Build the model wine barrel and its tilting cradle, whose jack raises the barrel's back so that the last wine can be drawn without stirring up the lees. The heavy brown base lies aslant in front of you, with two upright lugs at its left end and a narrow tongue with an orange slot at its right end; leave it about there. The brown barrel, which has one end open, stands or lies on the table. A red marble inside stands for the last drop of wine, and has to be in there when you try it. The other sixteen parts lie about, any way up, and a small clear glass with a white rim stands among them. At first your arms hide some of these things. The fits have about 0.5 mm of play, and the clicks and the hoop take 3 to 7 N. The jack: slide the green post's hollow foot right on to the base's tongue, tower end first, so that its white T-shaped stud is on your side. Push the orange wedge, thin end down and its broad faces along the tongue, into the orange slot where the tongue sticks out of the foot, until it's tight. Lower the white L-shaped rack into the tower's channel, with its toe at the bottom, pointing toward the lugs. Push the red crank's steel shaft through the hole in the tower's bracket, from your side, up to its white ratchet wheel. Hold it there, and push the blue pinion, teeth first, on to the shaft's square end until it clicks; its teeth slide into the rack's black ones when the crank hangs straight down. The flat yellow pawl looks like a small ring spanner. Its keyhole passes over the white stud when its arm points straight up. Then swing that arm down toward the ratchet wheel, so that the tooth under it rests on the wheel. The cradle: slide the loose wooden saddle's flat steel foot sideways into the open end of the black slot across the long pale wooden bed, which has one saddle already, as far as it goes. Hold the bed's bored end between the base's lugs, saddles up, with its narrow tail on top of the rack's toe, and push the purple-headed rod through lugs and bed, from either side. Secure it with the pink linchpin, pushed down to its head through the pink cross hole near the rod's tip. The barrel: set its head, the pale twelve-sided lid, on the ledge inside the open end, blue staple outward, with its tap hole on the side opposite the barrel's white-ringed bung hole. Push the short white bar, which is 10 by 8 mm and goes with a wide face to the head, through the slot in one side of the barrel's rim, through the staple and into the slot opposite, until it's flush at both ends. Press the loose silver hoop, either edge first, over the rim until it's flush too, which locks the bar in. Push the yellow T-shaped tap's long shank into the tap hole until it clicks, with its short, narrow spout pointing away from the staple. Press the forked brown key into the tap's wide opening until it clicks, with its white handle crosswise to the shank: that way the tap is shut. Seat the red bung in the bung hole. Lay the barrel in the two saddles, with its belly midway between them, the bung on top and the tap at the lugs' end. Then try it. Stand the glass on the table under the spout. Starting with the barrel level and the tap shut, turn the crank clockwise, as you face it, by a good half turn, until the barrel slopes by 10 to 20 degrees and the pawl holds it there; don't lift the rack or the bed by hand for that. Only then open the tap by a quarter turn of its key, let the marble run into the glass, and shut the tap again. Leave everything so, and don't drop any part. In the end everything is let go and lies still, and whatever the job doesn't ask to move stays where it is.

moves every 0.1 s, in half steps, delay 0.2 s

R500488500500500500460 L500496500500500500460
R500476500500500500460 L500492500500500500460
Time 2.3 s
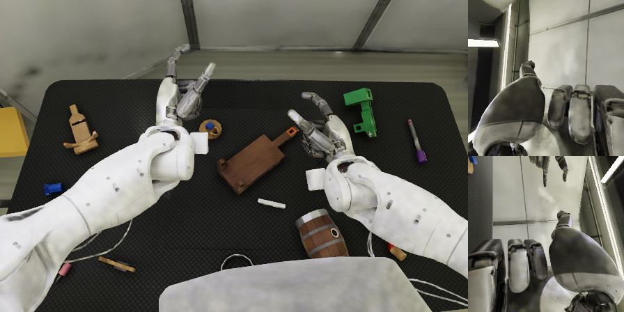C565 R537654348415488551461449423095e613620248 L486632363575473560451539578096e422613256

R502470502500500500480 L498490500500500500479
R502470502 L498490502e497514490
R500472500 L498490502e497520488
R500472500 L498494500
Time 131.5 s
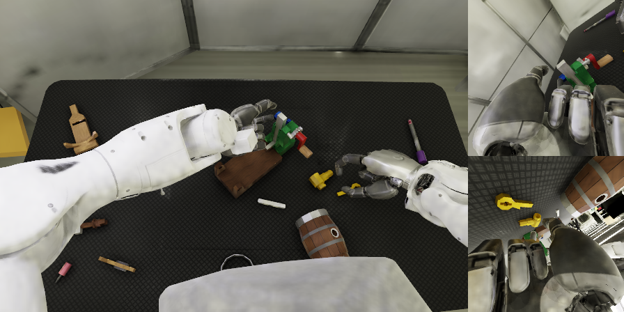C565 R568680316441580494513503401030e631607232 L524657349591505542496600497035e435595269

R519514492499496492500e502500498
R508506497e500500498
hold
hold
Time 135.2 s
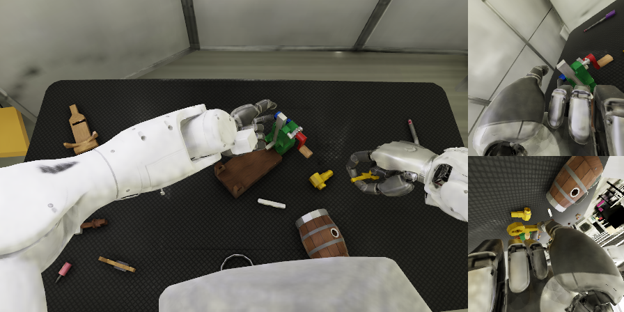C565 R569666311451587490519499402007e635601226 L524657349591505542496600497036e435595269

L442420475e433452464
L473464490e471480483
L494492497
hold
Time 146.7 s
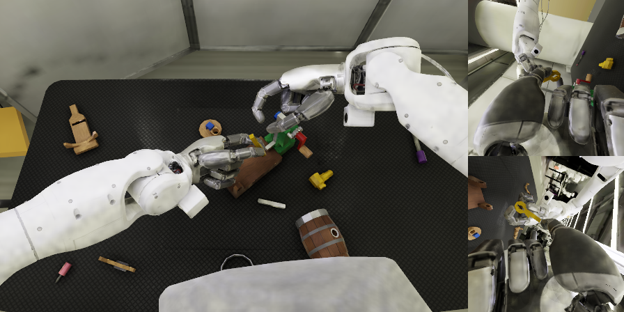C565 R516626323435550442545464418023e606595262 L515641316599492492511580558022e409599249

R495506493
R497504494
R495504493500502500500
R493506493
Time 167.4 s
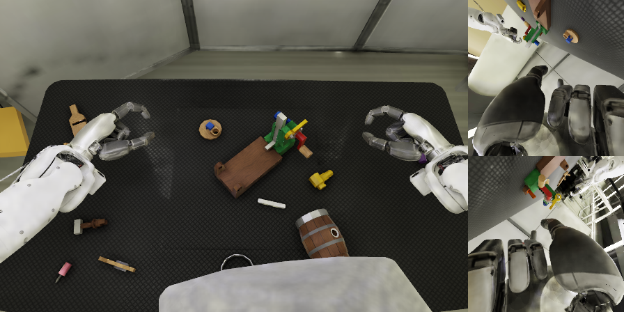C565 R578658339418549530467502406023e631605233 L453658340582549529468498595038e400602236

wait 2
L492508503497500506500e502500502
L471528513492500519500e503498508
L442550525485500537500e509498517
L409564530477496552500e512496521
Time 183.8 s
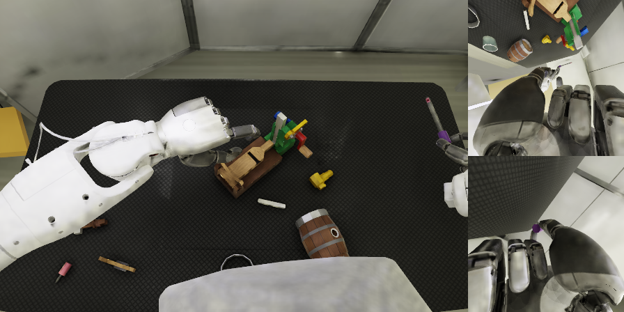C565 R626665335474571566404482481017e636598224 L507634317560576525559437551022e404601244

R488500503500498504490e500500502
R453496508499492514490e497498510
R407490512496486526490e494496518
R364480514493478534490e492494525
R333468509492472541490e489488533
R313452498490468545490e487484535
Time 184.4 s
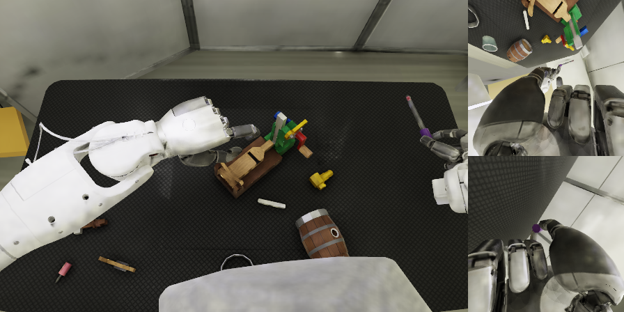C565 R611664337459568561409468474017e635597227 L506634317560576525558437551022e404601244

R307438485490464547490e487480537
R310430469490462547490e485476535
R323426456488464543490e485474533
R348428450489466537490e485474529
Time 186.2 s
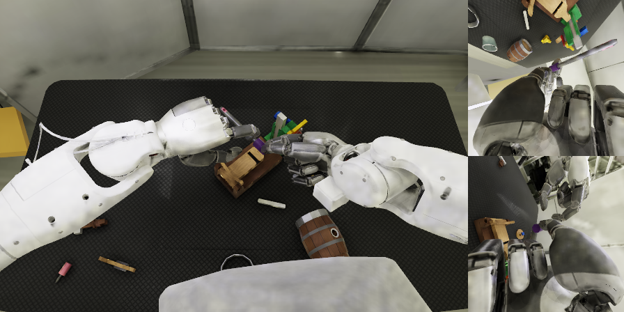C565 R516640317403523507476414454016e621591250 L506634317560576525558437551022e404601244

hold
hold
L506506501500500502511
L510510503500500504511
L512512503498500502506
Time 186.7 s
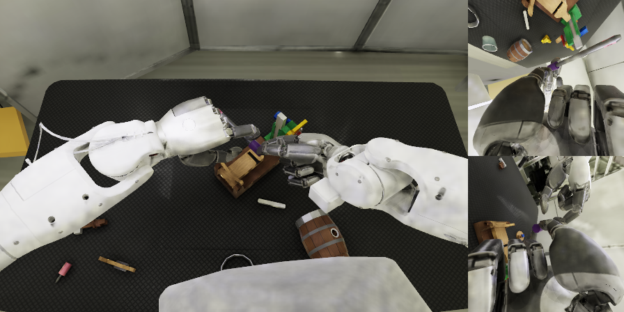C565 R515640317403522507477414454016e620591251 L506634317560576525558437551022e404601244

L508508503
L506508501
L508508503500500502500
L510508503
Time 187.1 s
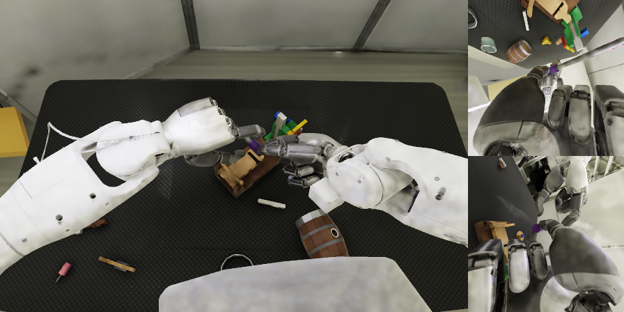C565 R515640317403522507477414454016e620591251 L508636318559577525559438552031e406602245

L508508503
L506506501500500502500
L506506501
L506506501
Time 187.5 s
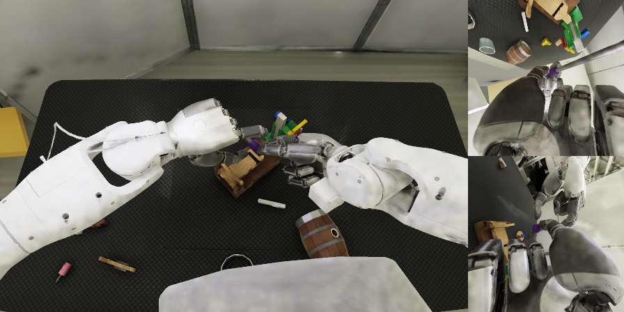C565 R515640317403522507477414454016e620591251 L510638319558577525560439552031e407602246

L506506501
L506506501
L506506501
L504504500
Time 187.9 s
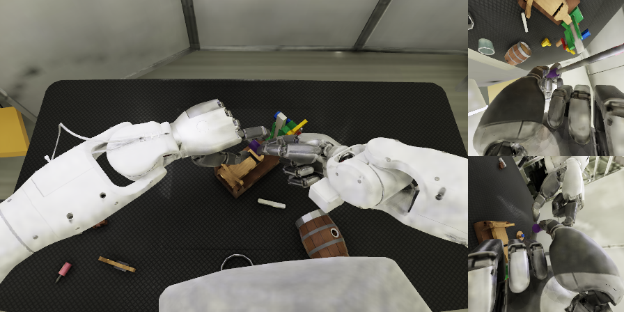C565 R515640317403522507477414454016e620591251 L511639319558578525560439552031e408603247

L504504500498500500495
L504504500498500500495
L504506500
L504504498500500500493
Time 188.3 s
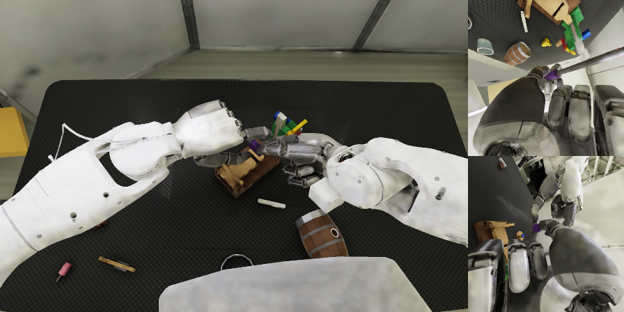C565 R515640317403522507477414454016e620591251 L512640319558578525560439552030e408603248

L506502497500500500493
L506500497500500500490
L504500496500500500493
L502500498500500500484
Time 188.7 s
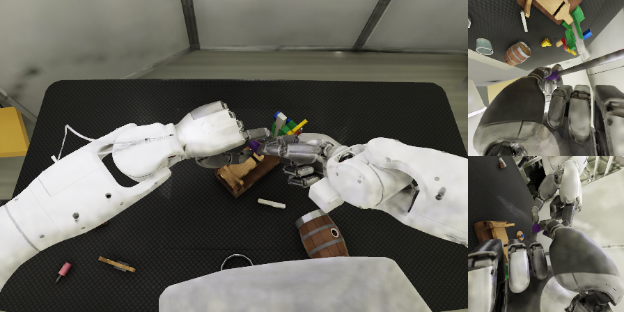C565 R515640317403522507477414454016e620591251 L513640319558578524560439552020e409604248

L500502498500500500486
L500502498500500500487
L500500498500500500487
hold
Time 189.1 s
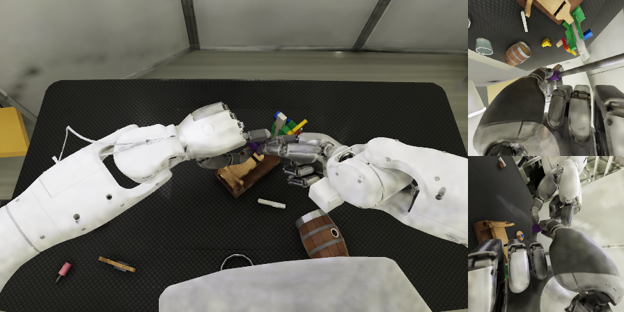C565 R515640317403522507477414454016e620591251 L513641319558578525560439552016e409604248

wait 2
R502502500500500500514
R502502500500500500507
R502502500500500500513
R502502498500500500508
R502500498500500500505e498480502
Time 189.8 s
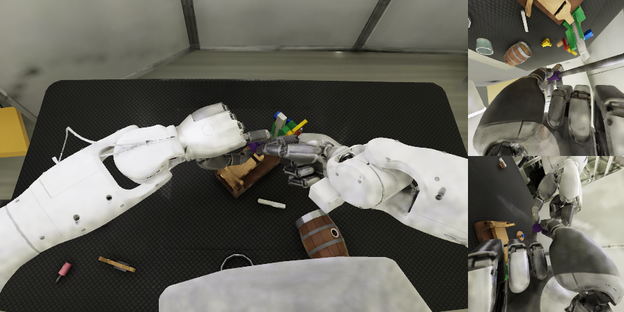C565 R515641317403522507477414454020e620591251 L513641318558578525560439552016e409604248

R502500498e498476504
R512494499
R522494496
R526494496500500500507
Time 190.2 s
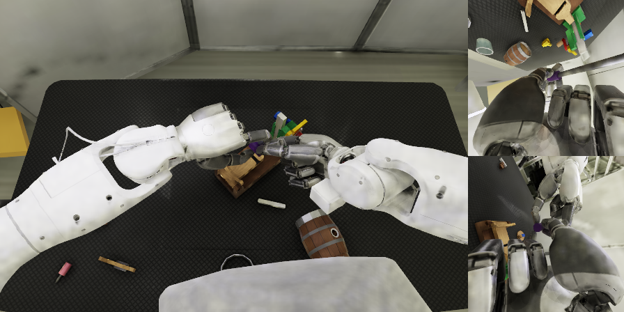C565 R516641316403522507477414454026e621588251 L513641318558578525560439552016e409604248

R526494498500500500507
R528494498
R526494498e511480485
R514450499e509462487
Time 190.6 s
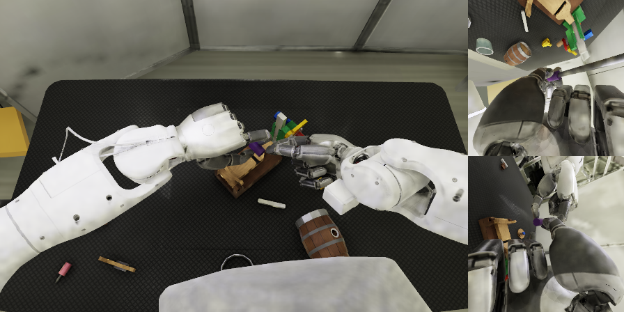C565 R521639316403522507477414454032e624587248 L513641318558578525560439552016e409604248

R504404500
R502436502
R502482502
hold
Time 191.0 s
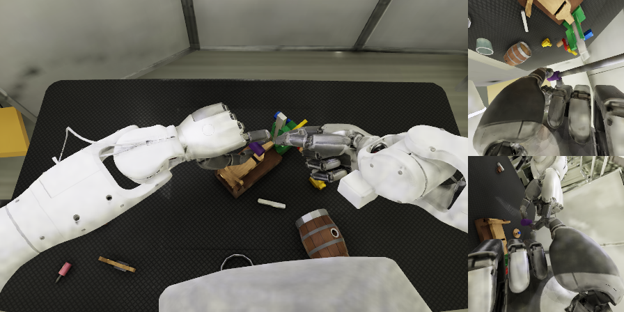C565 R524628315403522507477414454032e626581245 L513641318558578525560439552016e409604248

hold
L488484497e491492491
L465454487e472476473
L459448484e469472469
L479474492e483486482
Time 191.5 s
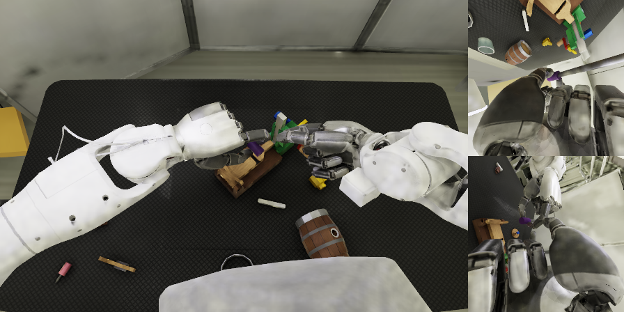C565 R524627315403522507477414454032e626581244 L512639318558578524560439552016e408603247

L496496498
hold
hold
hold
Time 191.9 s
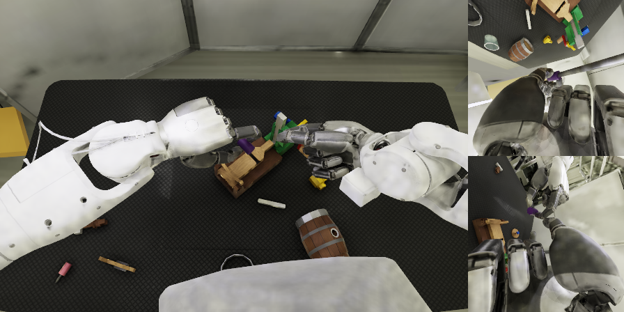C565 R524627315403522507477414454032e626581244 L507633316558578525560439552016e404600243

L504508500e502502502
L518526496502498500490e507506509
L535550487504496498490e515510515
L550570474506498497490e520514522
L560580459508500495490e526516526
L563584443507500493490e530518527
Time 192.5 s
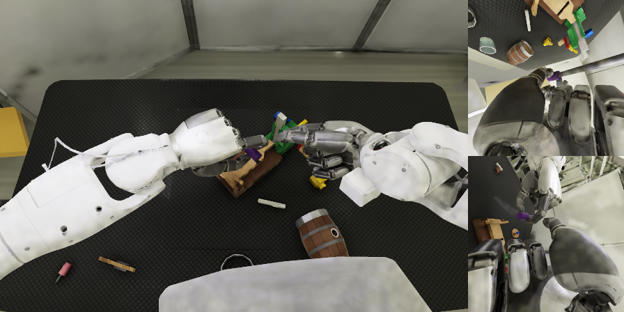C565 R524627315403522507477414454032e626581244 L512641314558577528558438552016e406601246

L563582427505502490490e534518527
L556574415503506488490e534518527
L546564410499508488490e534516525
L536554411497508488490e532514523
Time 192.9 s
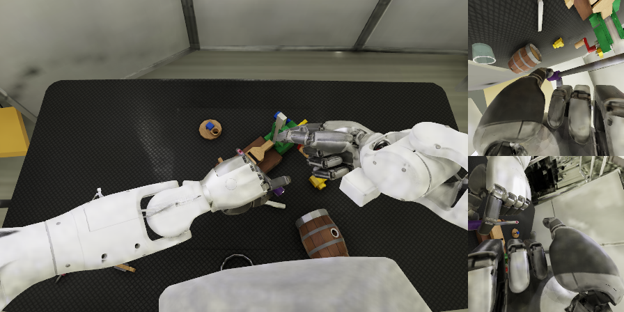C565 R524627315403522507477414454032e626581244 L523657303561573531555433549016e412605251

L527540420497506488490e526512518
L518528437497506492490e521508514
L507516461496504496490e511504507
L503504486e504502502
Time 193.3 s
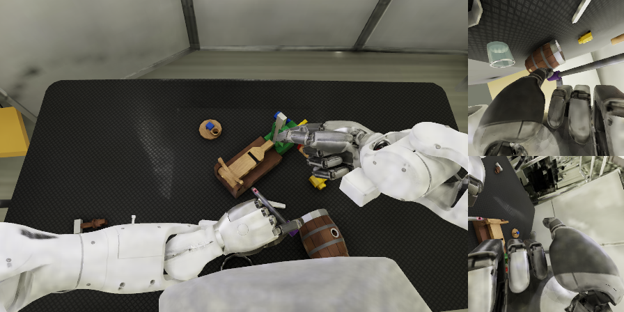C565 R524627315403522507477414454032e626581244 L532669283569567527551428547016e418608255

hold
hold
hold
hold
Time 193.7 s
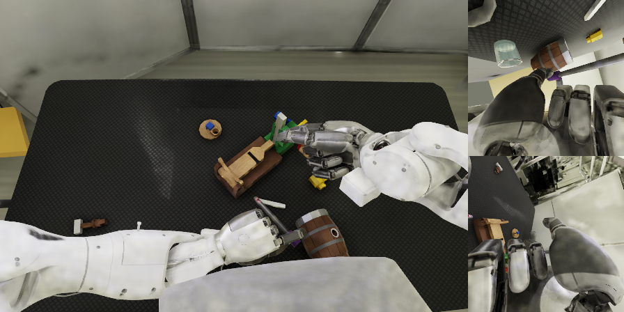C565 R524627315403522507477414454032e626581244 L532670280571566525551428547016e420608256

L495514510e499514494
L479544530e498540478
L462568545e497556466
L461560533e497544470
L481528512e499520486
L498504502
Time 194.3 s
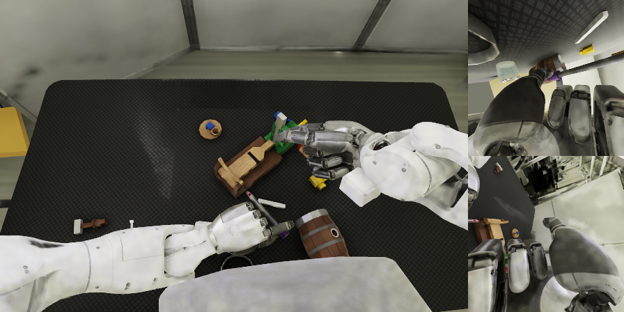C565 R524627315403522507477414454032e626581244 L528679286571566525551428547016e419615252

hold
hold
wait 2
R500500500500500500529
R500500500500500500529
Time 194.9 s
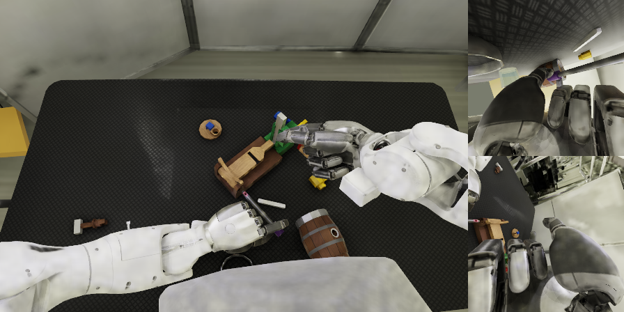C565 R524627315403522507477414454032e626581244 L526682288571566525551428547016e419618250

R500500500500500500515
Re498490502
Re498490502
hold
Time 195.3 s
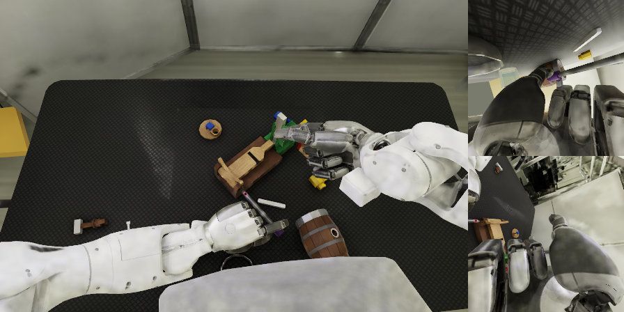C565 R524627315403522507477414455060e626581244 L526682288571566525551428547016e419618250

hold
hold
Re498498502
R498500502504498498500e498498504
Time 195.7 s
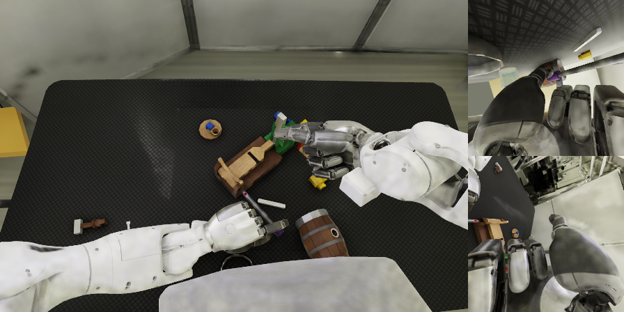C565 R524627315403522507477414454060e626580244 L526682288571566525551428547016e419618250

R493500505510494495500e495500506
R491502509515492493500e493502509
R489504513519488494500e491504513
R487504515523484492500e489504515
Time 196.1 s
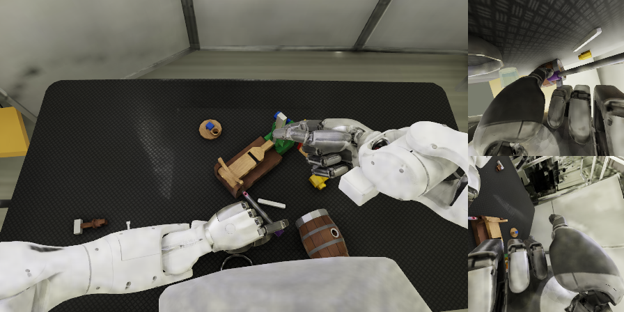C565 R523627316403524506476417450060e625580245 L526682288571566525551428547016e419618250

R485504513525482488500e486504517
R481506512527480486500e484506519
R477510512529478487500e482508521
R475514510531476485500e480508522
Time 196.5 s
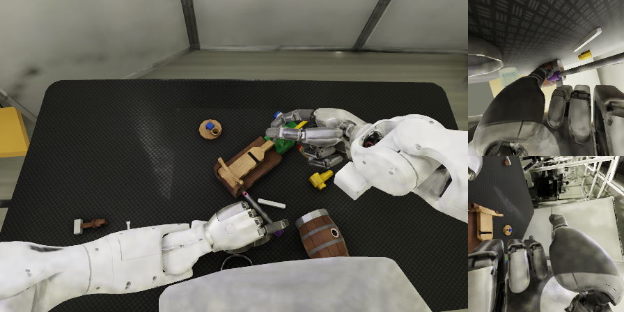C565 R521628319405530500477427436060e623580248 L526682288571566525551428547016e419618250

R475516508534472483500e480510522
R473520506534470481500e478512522
R472526504534468481500e476514524
R472530502534466479500e474514524
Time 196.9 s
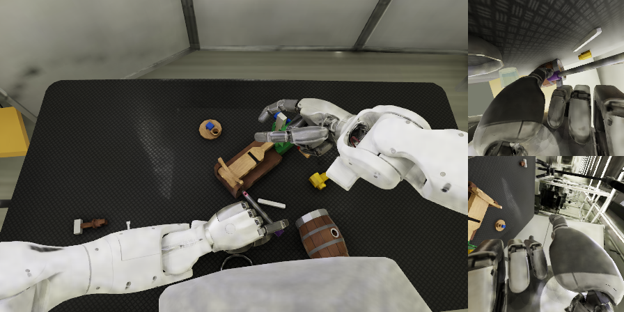C565 R516631322411544490485450415060e619583253 L526682288571566525551428547016e419618250

R472534500532466477500e474514524
R474538498530466477500e472516524
R476544498530466475500e472518522
R480548496531466473500e470520521
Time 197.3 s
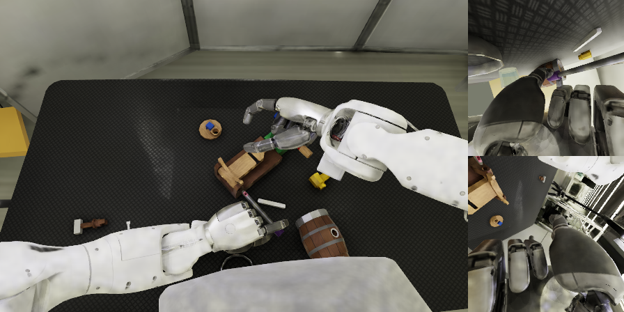C565 R510637322423561482502474403060e613586258 L526682288571566525551428547016e419618250

R482550496529466472500e470520519
R486552499527466472500e470520519
R490552499525468470500e470520517
R494552501523470470500e471520515
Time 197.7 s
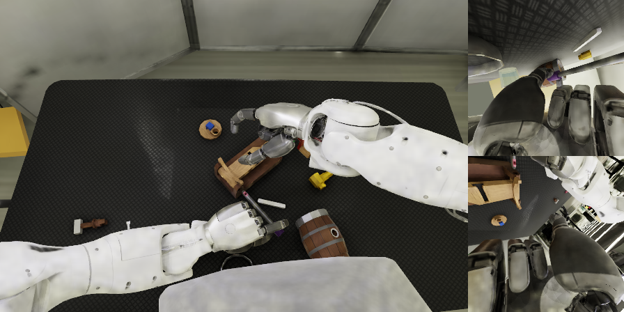C565 R506648322442580481523494403060e607590262 L526682288571566525551428547016e419618250

R498552504521472472500e471520515
R502550504519474472500e471520513
R503548506519476472500e473518512
R503544508516478473500e473518510
